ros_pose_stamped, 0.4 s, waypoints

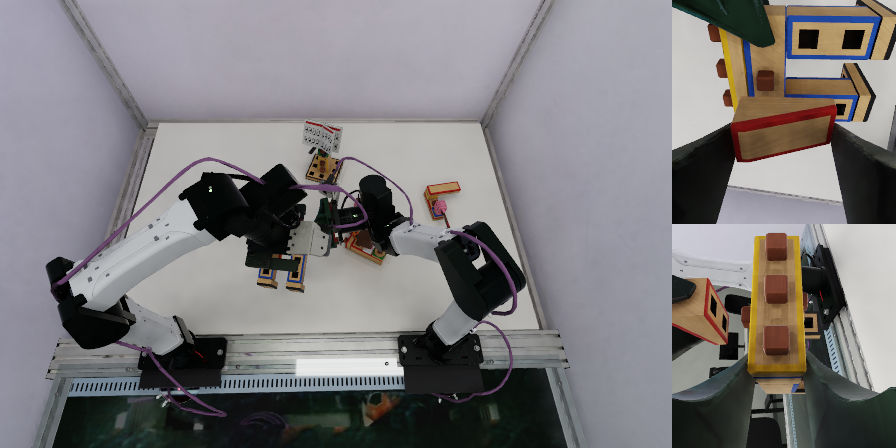R 205 17 188, -13 98 -11, 23 -8 -97, 31. L 171 72 247, 18 -30 -94, -96 15 -24, 63. Camera -154 -36 928, 48 -3 -88, -2 -100 2
right_pose: {position: {x: 0.2049, y: 0.0166, z: 0.1881}, orientation: {x: -0.735, y: -0.129, z: -0.029, w: 0.665}}
right_gripper: {position: 0.0313}
left_pose: {position: {x: 0.1708, y: 0.0724, z: 0.2474}, orientation: {x: 0.626, y: -0.759, z: 0.176, w: 0.025}}
left_gripper: {position: 0.0631}

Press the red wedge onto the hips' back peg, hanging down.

right_pose: {position: {x: 0.2073, y: 0.0182, z: 0.1944}, orientation: {x: -0.728, y: -0.140, z: -0.039, w: 0.670}}
right_gripper: {position: 0.0000}
left_pose: {position: {x: 0.1738, y: 0.0645, z: 0.2431}, orientation: {x: 0.630, y: -0.752, z: 0.192, w: 0.020}}
left_gripper: {position: 0.0218}
